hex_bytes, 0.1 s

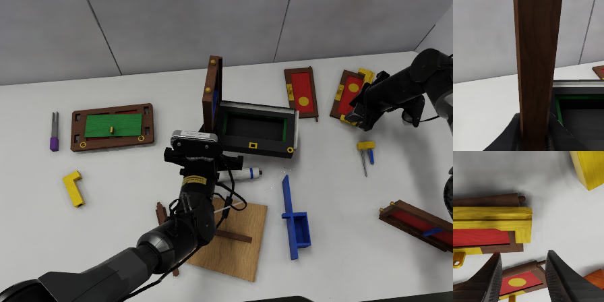R 300 701 382, -30 94 15, -43 0 -90, 34. L -31 614 287, 10 35 93, 99 2 -12, 16. Camera 760, 0 93 37, 100 -1 0

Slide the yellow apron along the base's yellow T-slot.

80980D8227F28027F9AB8800800800800800800FFF
